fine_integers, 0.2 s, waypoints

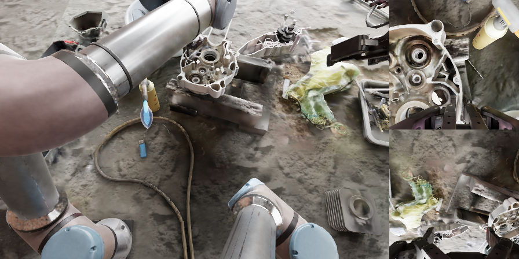R 381 -340 437, 49 2 -87, -2 100 1, 88. L 641 19 223, -1 1 -100, 45 89 0, 12. Camera 73 1 744, 42 -1 -91, -1 -100 1
38142,-33955,43694,-180,26281,187,8758,64070,1926,22332,-7307,-30478,-60,1157

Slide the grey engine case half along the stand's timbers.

38142,-33956,43695,-180,26281,186,8760,64255,2734,22432,-7206,-30509,-61,3
